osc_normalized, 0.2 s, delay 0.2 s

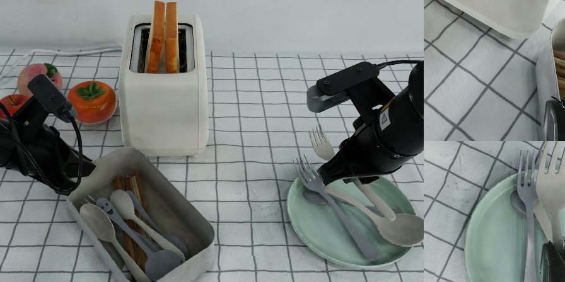R 396 -157 113, 40 10 -91, 45 -89 11, 7. L 452 199 56, 41 -53 -74, -79 -62 1, 2. Camera 12 30 520, 73 -2 -68, -1 -100 2

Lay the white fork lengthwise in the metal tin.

[0.003, -0.004, -0.001, 0.005, 0.006, -0.021, 1.00, 0.000, 0.000, 0.000, 0.000, 0.000, 0.000, 1.00]
